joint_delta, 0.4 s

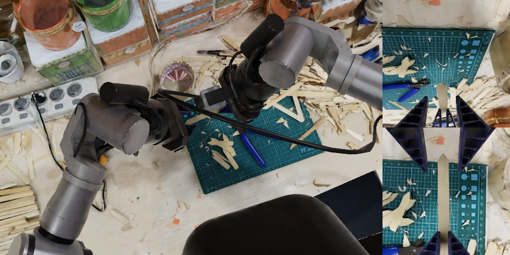R joints -52 -50 51 -90 -82 68 -144, 377 -109 76, -4 46 -89, 100 9 0, 10. L joints -40 21 -31 -91 55 80 -50, 370 -36 86, 4 -48 -87, 100 9 0, 31. Camera 152 31 1119, 19 -6 -98, -30 -95 0

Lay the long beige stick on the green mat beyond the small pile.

R500500500500500500500490 L498489493524493485509495
